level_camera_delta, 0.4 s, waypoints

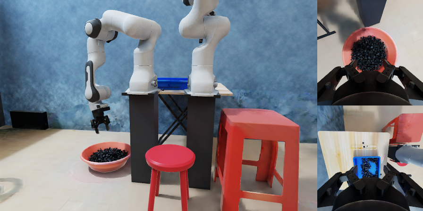R 284 -132 1440, -1 100 -3, -16 -3 -99, 85. L -386 473 1362, 25 95 -16, -53 -1 -85, 85. Camera 712, 0 21 98, 100 0 0

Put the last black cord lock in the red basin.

L499502500500500500501
